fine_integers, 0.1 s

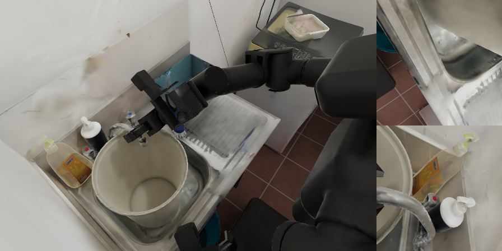R 510 188 368, 55 53 -65, 29 -84 -45, 28. L 170 250 234, 35 -57 -75, -54 -77 33, 107. Camera 142 368 933, 37 -45 -81, -78 -63 -1
51000,18824,36790,-24375,-1741,-8633,2823,17028,24992,23394,24674,-6230,6943,10660

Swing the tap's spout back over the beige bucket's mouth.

50593,20523,36957,-24073,-1165,-8727,2726,17021,24971,23367,24681,-6233,6941,10643
